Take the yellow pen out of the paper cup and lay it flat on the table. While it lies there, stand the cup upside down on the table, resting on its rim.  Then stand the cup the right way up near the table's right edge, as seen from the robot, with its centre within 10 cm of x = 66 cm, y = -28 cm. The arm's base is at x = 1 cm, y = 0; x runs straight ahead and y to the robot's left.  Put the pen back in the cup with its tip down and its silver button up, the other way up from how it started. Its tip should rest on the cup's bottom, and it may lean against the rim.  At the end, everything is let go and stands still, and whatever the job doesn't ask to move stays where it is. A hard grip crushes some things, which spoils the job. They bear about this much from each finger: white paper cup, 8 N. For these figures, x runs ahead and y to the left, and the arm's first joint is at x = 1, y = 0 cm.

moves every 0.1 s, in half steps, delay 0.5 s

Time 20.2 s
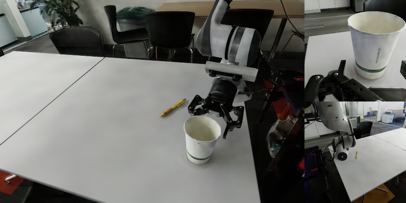C538 R530597328451532419415503553088e605470407

R479508484503500506500
R479506484503500506500
R479506484503500506500
R480506486503500506500
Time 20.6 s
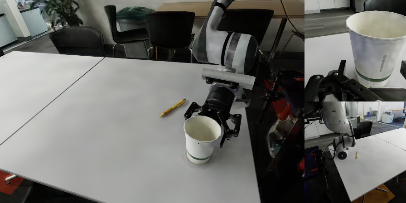C538 R527599324451531419415503553088e602474406

R482504487503500506500
R485504490503502506500
R487502493503502506500
R489500497503502506500
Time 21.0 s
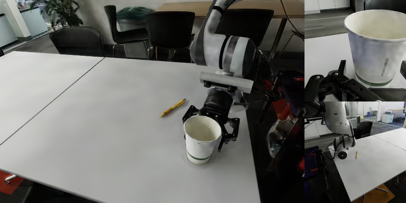C538 R525600322451531419415503553088e601476406

R490500498504500507500
R490500498504500507500
R492498500503500506500
R494498500
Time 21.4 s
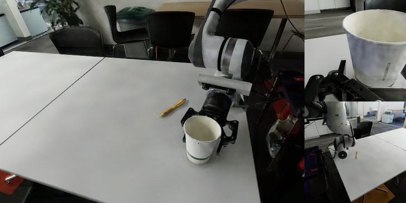C538 R524601320451531419415503553088e600477405

hold
hold
hold
hold
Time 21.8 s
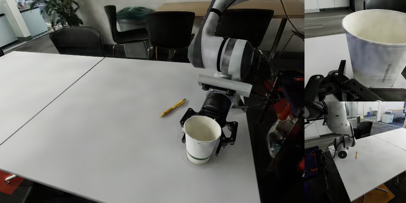C538 R523601320450531419415501553088e600478405

hold
hold
hold
hold
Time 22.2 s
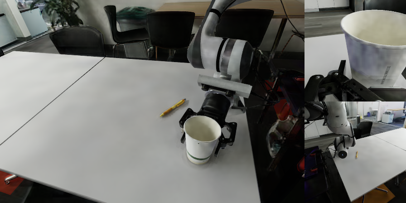C538 R523601320450531419415500553088e600478405

R503500497500500500479
R503500497500500500479
R503500497500500500482
R501500499500500500492
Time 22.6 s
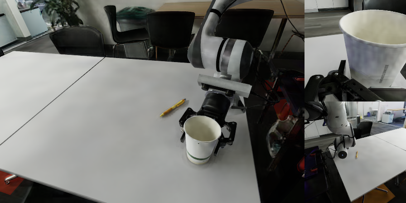C538 R523601320449531419415500553088e600479406

hold
hold
hold
hold
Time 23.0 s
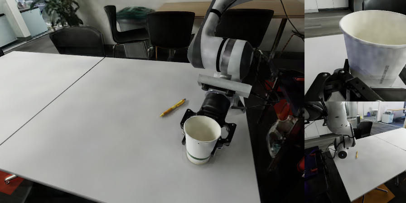C538 R523601320449531419415500553067e600479406

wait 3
R503486500
R503470500
R501446501
R501426504
R504414507
R507410507
R510424507
